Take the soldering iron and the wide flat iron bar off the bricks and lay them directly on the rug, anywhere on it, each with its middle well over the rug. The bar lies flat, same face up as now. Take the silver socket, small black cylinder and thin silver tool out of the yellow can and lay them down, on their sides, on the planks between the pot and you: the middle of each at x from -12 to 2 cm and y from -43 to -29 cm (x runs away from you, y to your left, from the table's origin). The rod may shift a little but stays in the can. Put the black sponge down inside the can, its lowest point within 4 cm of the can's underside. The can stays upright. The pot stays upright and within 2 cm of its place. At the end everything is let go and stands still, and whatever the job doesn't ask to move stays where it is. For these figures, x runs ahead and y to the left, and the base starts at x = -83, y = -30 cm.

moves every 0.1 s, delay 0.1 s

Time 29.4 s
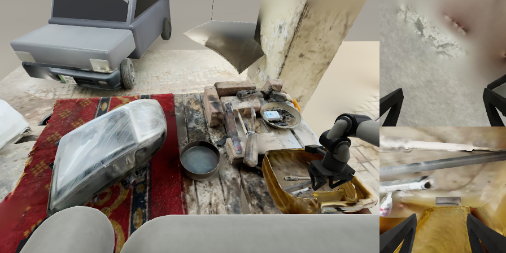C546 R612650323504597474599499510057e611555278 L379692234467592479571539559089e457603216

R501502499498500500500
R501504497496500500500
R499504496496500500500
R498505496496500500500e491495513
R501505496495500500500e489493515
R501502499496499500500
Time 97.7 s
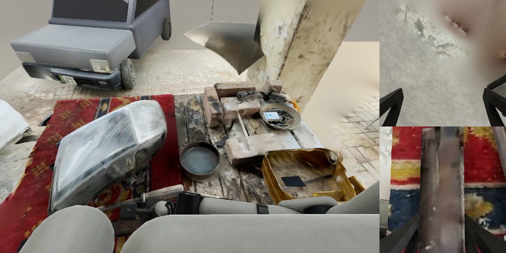C546 R458666294440580493488499599046e565598274 L377695230467592479570539560089e456606214

R494498496499500501513
R497498497499500501511
R499499497
R500501497
R500501497
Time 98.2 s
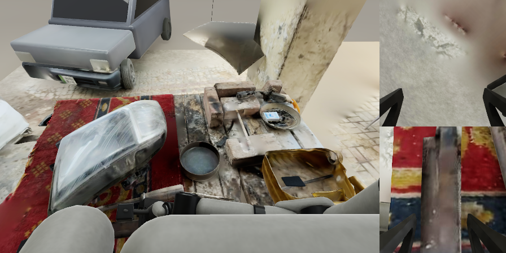C546 R456665294439579493488499599057e564598274 L377695230467592479570539560089e456606214

R501500498
hold
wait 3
R503489500
R506478500
R515463502500499499500
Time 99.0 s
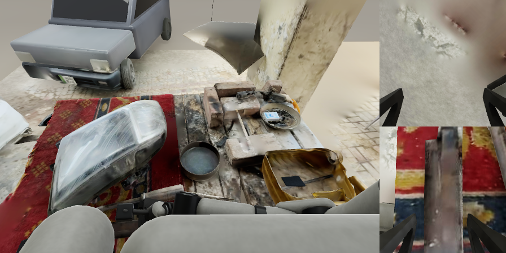C546 R456662293439579493488500599057e565597274 L377695230467592479570539560089e456606214

R524456504
R538458508501500495500
R548464508501501491500
R552468509501501489500
R551467509501501490500
